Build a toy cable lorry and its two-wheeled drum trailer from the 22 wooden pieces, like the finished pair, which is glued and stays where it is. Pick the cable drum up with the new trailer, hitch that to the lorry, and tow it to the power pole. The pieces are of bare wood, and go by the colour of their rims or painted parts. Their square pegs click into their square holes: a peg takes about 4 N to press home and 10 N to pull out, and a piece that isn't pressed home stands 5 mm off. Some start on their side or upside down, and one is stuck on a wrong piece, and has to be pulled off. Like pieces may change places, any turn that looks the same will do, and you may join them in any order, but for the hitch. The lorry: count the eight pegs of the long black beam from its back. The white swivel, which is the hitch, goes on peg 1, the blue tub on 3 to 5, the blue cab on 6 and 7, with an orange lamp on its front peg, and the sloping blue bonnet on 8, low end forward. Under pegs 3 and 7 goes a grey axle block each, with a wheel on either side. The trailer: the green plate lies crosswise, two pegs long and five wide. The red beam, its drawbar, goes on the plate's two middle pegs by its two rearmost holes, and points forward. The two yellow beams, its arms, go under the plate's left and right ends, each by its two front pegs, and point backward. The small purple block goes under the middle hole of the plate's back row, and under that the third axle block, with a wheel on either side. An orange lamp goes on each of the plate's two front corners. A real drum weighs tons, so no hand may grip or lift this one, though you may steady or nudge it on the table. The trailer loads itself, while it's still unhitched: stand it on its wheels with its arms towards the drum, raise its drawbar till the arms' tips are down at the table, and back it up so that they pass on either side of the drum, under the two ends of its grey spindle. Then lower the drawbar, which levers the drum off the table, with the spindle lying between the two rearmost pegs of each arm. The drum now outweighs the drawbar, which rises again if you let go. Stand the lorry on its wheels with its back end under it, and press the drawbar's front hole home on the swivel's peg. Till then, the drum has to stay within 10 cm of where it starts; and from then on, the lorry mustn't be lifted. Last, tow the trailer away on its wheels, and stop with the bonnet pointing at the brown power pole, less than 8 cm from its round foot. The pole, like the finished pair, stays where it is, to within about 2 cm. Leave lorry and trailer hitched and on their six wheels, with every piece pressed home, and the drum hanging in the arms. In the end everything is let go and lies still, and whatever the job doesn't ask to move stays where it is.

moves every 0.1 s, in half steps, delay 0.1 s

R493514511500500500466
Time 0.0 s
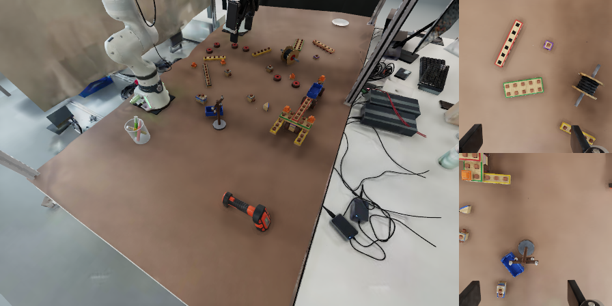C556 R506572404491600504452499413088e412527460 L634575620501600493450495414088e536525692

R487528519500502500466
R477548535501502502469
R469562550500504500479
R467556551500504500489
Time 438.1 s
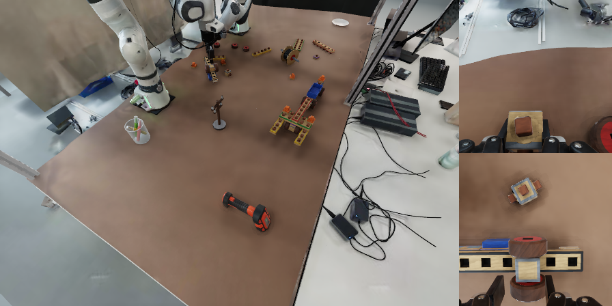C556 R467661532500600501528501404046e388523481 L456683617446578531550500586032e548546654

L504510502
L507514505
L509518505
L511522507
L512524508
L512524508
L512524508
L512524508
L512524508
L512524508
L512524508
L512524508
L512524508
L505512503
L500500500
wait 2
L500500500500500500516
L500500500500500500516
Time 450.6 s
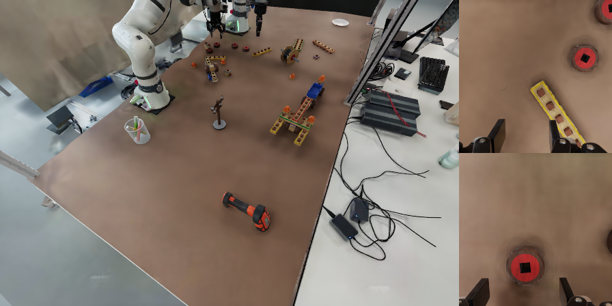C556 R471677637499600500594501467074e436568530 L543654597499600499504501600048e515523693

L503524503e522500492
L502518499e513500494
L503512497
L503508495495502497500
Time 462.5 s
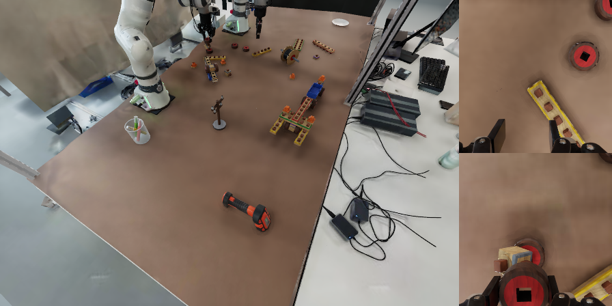C556 R456671615500600499585500447052e428545515 L544657597500600499505501600048e519523692

R507508505
R505506503
R506504501
R506504501
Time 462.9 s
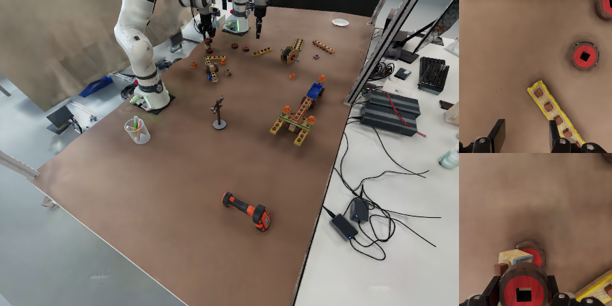C556 R456673615499600499585500447052e428546516 L544657597500600499505501600048e519523692

R506504501
R506504501
R507504502
R507502502
R507502502
R504502502
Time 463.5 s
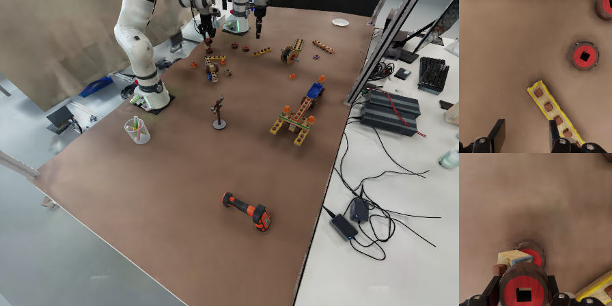C556 R457673615499600499585500447052e428547516 L544657597500600499505501600048e519523692

hold
hold
hold
hold
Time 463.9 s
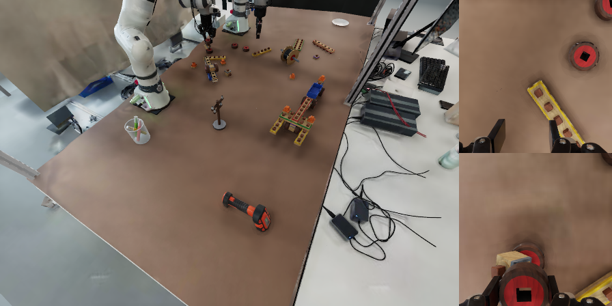C556 R457673615500600499585499448052e429547517 L544657597500600499505501600048e519523692

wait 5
R501500502
R501502502
hold
hold
R500502503
R500502503
R500504503
R500504503
hold
hold
hold
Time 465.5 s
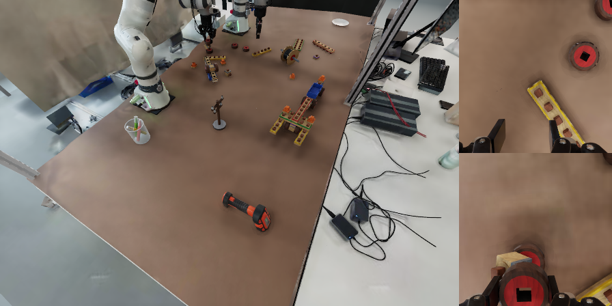C556 R457674616500600499586500448052e429547517 L544657597500600499505501600048e519523692

R501502502
hold
hold
R500502500
R500504500
hold
R500504500
R500504500
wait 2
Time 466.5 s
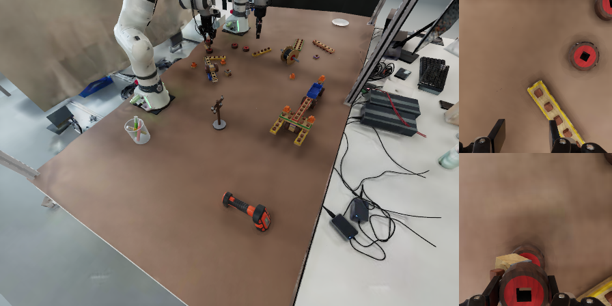C556 R457675616500600499586500448052e429548517 L544657597500600499505501600048e519523692

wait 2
R499502498
R499506498
R499508498
R499510498
R500510497
R500512497
R499518496
R498524494
R496530493498502501490
R495536491
R494540490498502504490
R494546490
R493552488
R491558486497502505490
R491558486499502508490
R491558486502502512490
R491558486503502510490
R491558486505502506490
R491558486504502505490
R490558485503502500490
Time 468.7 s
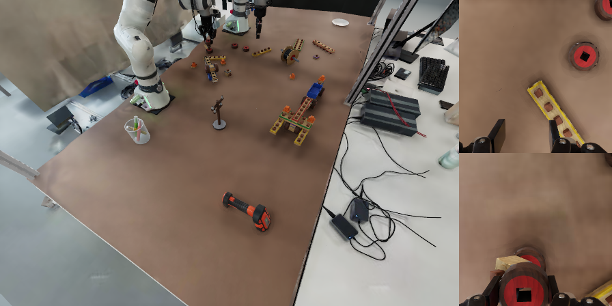C556 R457675617501600500586500449052e429548517 L543657597500600499505501600048e519523692

R490558482499502498490
R490558482496502498490
R490558482492502499490
R492558481490504503490
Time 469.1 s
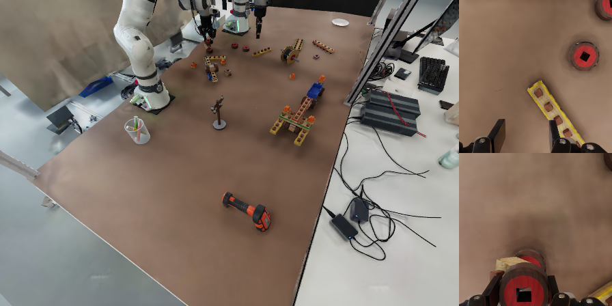C556 R457675617503600501586498449052e429548518 L543657597500600499505501600048e519523692

R492558481490504506490
R492558481488504510490
R492558481489504512490
R492558481490504516490
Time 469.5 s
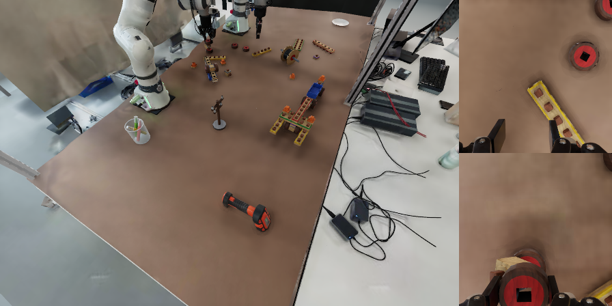C556 R457675617503600499586497449052e428548518 L543657597500600499505501600048e519523692

R490558479494504518490
R490558479497502518490
R490558479500502516490
R490558479504500515490
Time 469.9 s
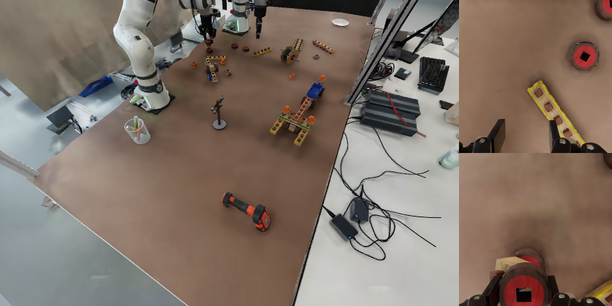C556 R457675617501600499585498448052e429549518 L543657597500600499505501600048e519523692

R490558479501500510490
R490558479499500506490
R489558478
R489558478
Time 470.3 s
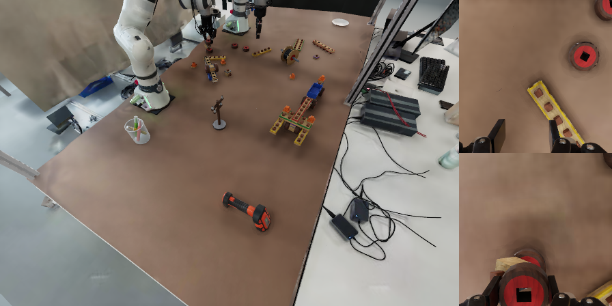C556 R458675617501600499585499448052e429549518 L543657597500600499505501600048e519523692

R489558478
R489558478
R489558478
R489558478
R489558478
R489558478
R492544484
R495528488500500503490
R498514494
R499500498500500500490
R500498497
R500494497
R500492497
R499490498
R499490496
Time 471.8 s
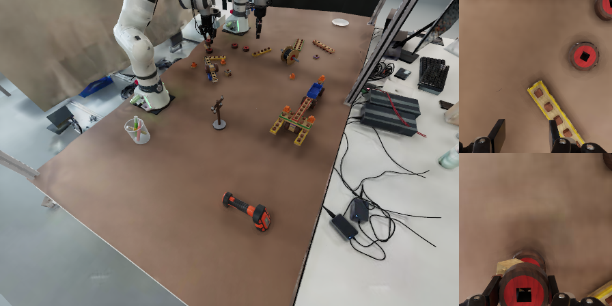C556 R458675618501600499585499448052e429549518 L543657597500600499505501600048e519523692

R499490496
R498492494
R498492494
R496492493
R496492493
R496492493
R496492493
R498492494
R498494491
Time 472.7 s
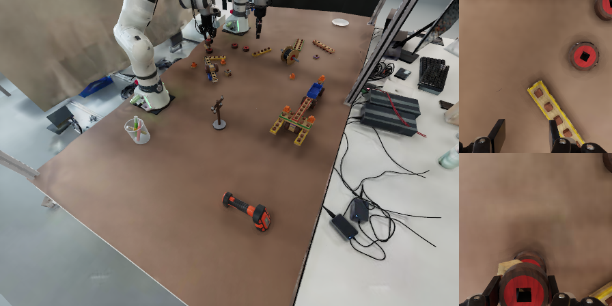C556 R458674618501600500585499448052e429548518 L543657597500600499505501600048e519523692

R498496491
R498498491
R496500493
R498502494
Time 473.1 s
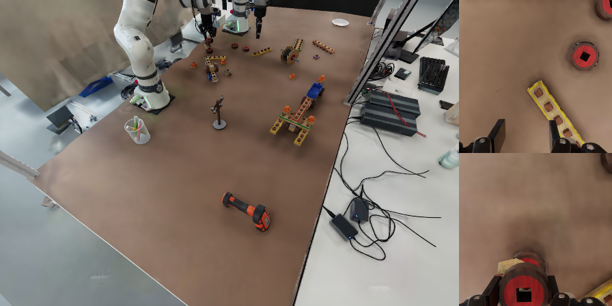C556 R458673618501600500585499448052e429548518 L543657597500600499505501600048e519523692

R496502495
R497502497
hold
hold
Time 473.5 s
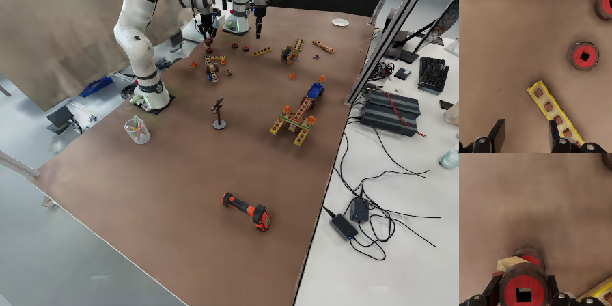C556 R458674617501600499585499448052e429548517 L543657597500600499505501600048e519523692

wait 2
R500500500
R499500498
R494494490
R489488481
R486486477
R485486479
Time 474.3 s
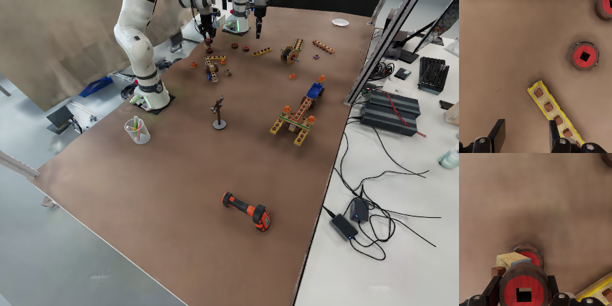C556 R457673615501600498586498448052e428547516 L543657597500600499505501600048e519523692

R485488482
R485492489
R489496496
R494498502505502503490
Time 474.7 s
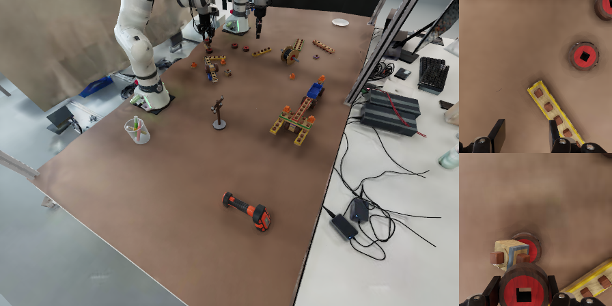C556 R456672612501600497586497449052e427544514 L543657597500600499505501600048e519523692

R495500507505502503490
R496500508505502503490
R498500507
R498500507
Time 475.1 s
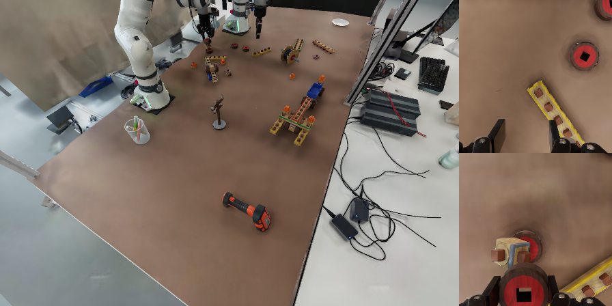C556 R455671612500600499585499447052e426544514 L543657597500600499505501600048e519523692

R498500504
hold
hold
hold
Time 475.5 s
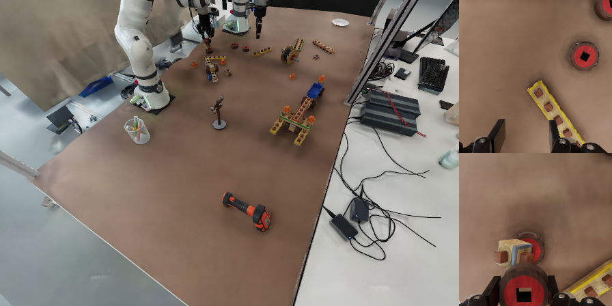C556 R455671612500600499585500447052e426544514 L543657597500600499505501600048e519523692

hold
R502486496
R504472492
R509466464500506500490
R516466435499510498490
R513476434497510500490
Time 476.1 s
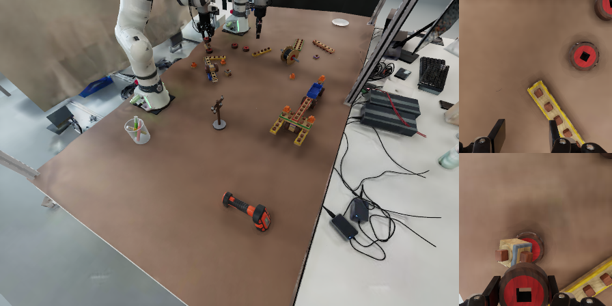C556 R455669611499600501584501446052e426542512 L543657597500600499505501600048e519523692

R516478422499512498490
R516480416499514498490
R517480411499514498490
R519478404500516497490
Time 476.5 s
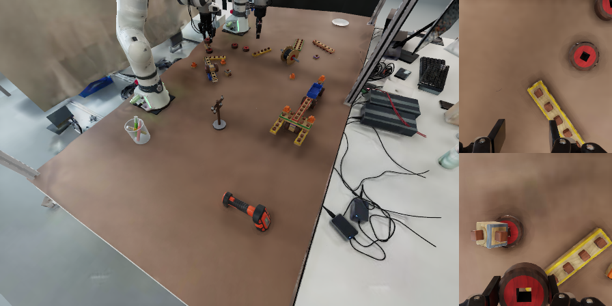C556 R458666601499600500580501441052e422537506 L543657597500600499505501600048e519523692

R519476401500516497490
R517476402500516497490
R516474401500516497490
R517474402500516497490
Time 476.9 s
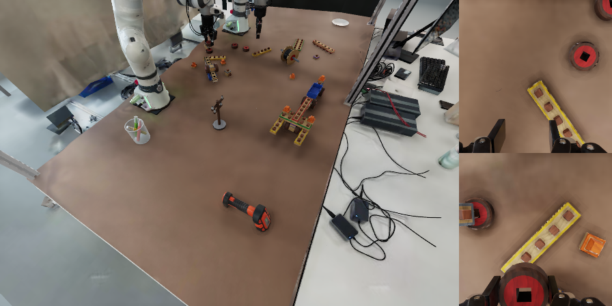C556 R462664587498600500575501434052e417532499 L543657597500600499505501600048e519523692

R517474405500516497490
R519474404500516497490
R520472405499516496490
R521472407501514494490
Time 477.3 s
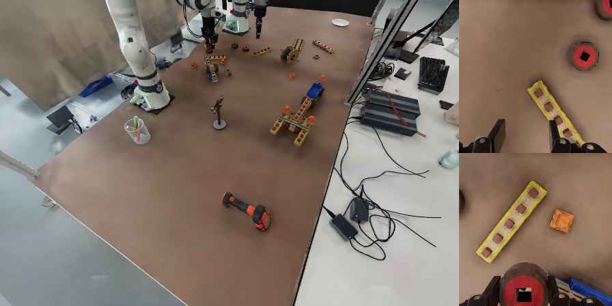C556 R465662573498600500569501427052e409528493 L543657597500600499505501600048e519523692

R523472405501514494490
R523472405502516496490
R522472408500516497490
R522472408500516497490 L486502502500504500507
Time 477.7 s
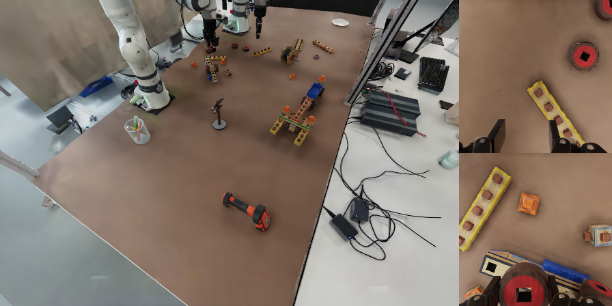C556 R468659559498600500562501422052e401525488 L543657597500600499505501600048e519523692

R522472408500514497490 L471504503500506500507
R517476426500512497490 L469504503501506502505
R513476434499510498490 L444506502501510502500
R512478440499510498490 L426510505503514503500
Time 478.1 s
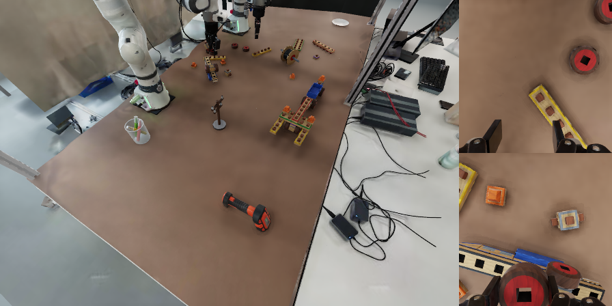C556 R471657546499600500555501417052e394524485 L541657596500600499507501600055e518523692

R508480457500506500490 L433510507503514503500
R505482465498504501490 L421512509504514502500
R504484473498504501490 L418514508504516502500
R502484477 L411516509505518503500
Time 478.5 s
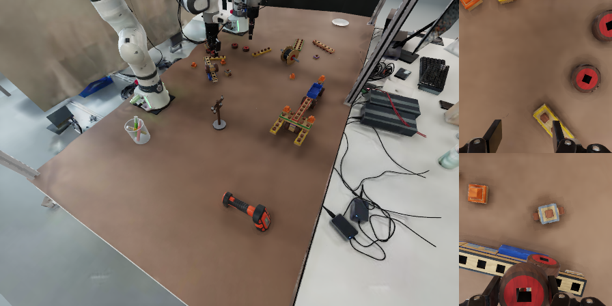C556 R473656538501600500552500414052e390523483 L529658596499600500516500599055e516523692

R501486486 L402518511505518503500
R501486492 L401518512504518505500
R499488496 L401518512504518505500
R499488498 L403518515504518505500
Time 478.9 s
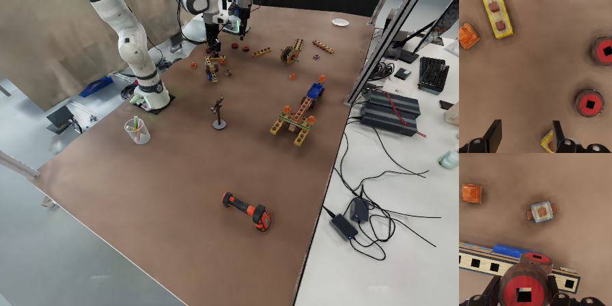C556 R473655537501600500551500414052e389523483 L516659596497600502525499597055e515523692

R497490500 L403518518504518505500
R497490500 L405518520504518505500
R500490500 L404518523504518505500
R501490502 L406518524504520505500
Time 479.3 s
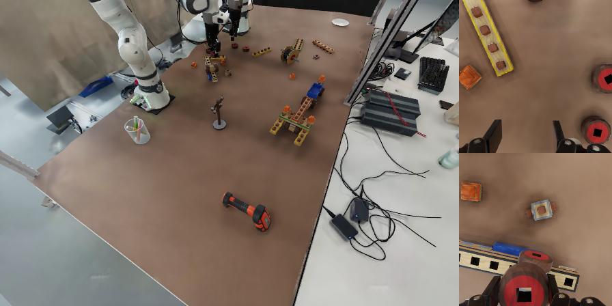C556 R473655536500600500551500414052e389523482 L501660598496600504534498594055e513523691

R502492506 L407518526504520505500
R504496507 L407516529504520505500
R501498507 L406516531502520506500
R499502506 L409516532501518504500
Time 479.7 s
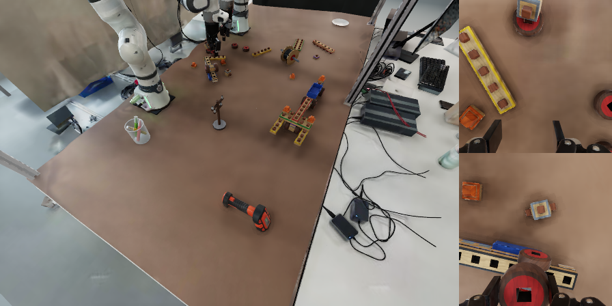C556 R473653536500600500551500414052e388523482 L487662602494600506544497590055e511524691

R498504504 L410516536501518504500
R498504504 L411518537501518504500
R498504504 L413518539499518506500
R498504504 L416518539499518506500
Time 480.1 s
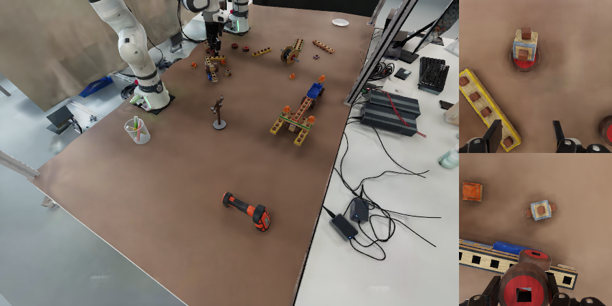C556 R473653536500600500551500414052e388523482 L472663609493599509554496584055e509524691

R500504503 L424518537499516506500
R500504503 L435518531499514506500
L454516520497510505500
L463516515497508505500
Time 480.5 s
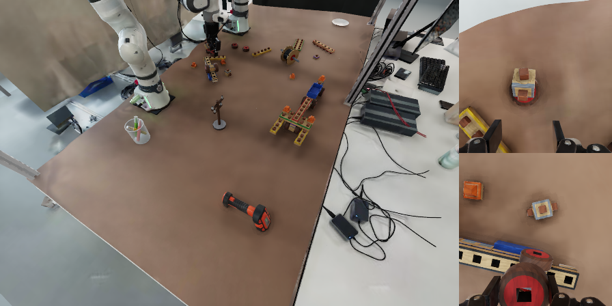C556 R473654536499600500551500414052e388523482 L462664614492599511560496580055e508524691

L469516513497506505500
L472518513497506503500
L475518513497506503500
L476518512497504503500
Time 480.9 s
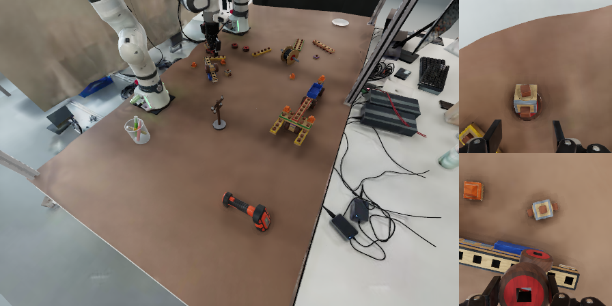C556 R473654536499600500551500414052e389523482 L458665617491599511564497577055e507524690

L484516508
L488518505
L491522502
L491528502
